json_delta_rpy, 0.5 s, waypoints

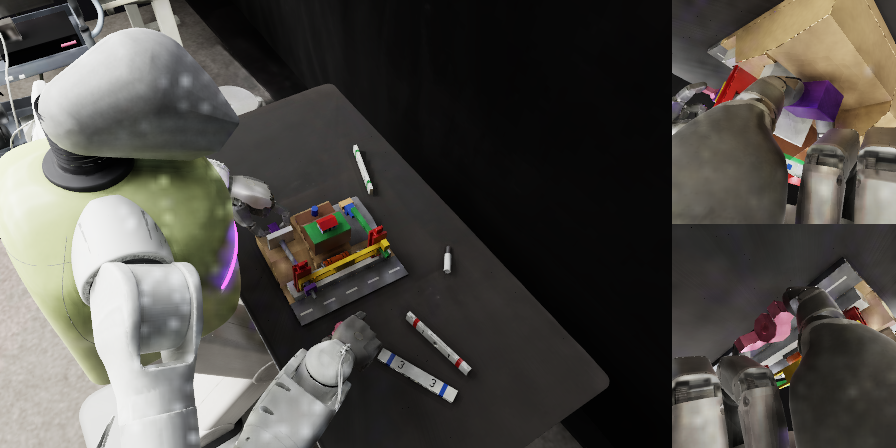R 304 -230 53, 12 36 -92, -99 5 -10, 48, tips -46 -64 203, -43 -121 201, -20 -74 103, 1 -77 96, 20 -84 87. L 292 80 70, 16 -48 -86, 99 10 12, 20, tips -43 79 197, -42 108 198, -20 74 102, 0 76 96, 18 82 86. Camera 68 -598 1023, 30 52 -80, 86 -50 0

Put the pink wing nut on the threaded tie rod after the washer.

{"right": {"position": {"x": -9.0, "y": 57.2, "z": 10.6}, "rotation": {"roll": 5.5, "pitch": -7.4, "yaw": 1.8}, "grip": 0.00}, "left": {"position": {"x": 0.3, "y": 0.2, "z": -0.2}, "rotation": {"roll": 0.1, "pitch": 0.0, "yaw": 0.1}, "grip": 0.00, "thumb": {"thumb_x": -0.2, "thumb_y": -0.4, "thumb_z": 0.2}}}
